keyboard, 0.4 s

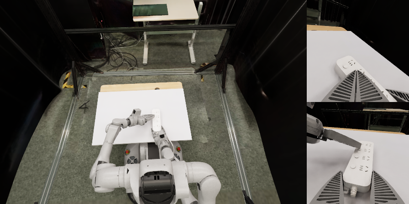R 20 1273 482, -23 53 81, 96 0 27, 75. L -8 1245 584, 77 47 43, 62 -40 -67, 0. Camera 1294, -1 87 50, 100 1 0

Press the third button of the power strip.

R> x15 L> a1 f4 w1
